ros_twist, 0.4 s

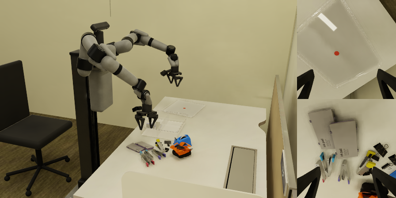R 378 -201 117, 4 -20 -98, 47 87 -16, 74. L 362 413 196, 0 0 -100, -71 70 0, 89. Camera 943 -1638 850, -34 88 -34, 93 36 0

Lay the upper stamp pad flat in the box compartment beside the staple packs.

right_twist: {linear: {x: 0.004, y: -0.038, z: -0.032}, angular: {x: -0.05, y: 0.05, z: 0.18}}
right_gripper: {position: 0.075}
left_twist: {linear: {x: 0.000, y: 0.000, z: 0.000}, angular: {x: 0.00, y: 0.00, z: 0.00}}
left_gripper: {position: 0.089}
